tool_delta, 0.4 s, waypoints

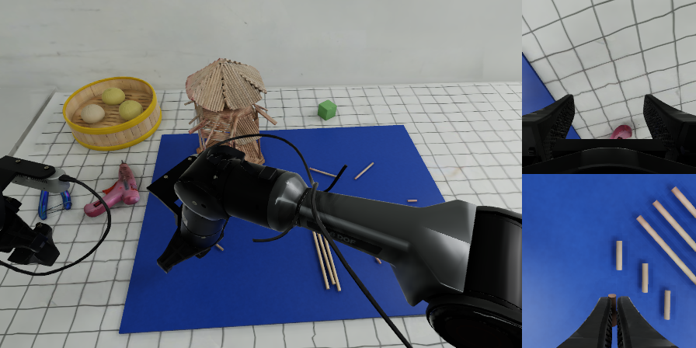R -107 473 262, -25 95 18, 62 1 78, 3. L -344 428 232, 5 99 11, -96 2 29, 70. Camera 535, 0 75 66, 100 0 0

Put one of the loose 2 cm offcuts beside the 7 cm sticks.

R507489527498500501497 L501499501500500500499
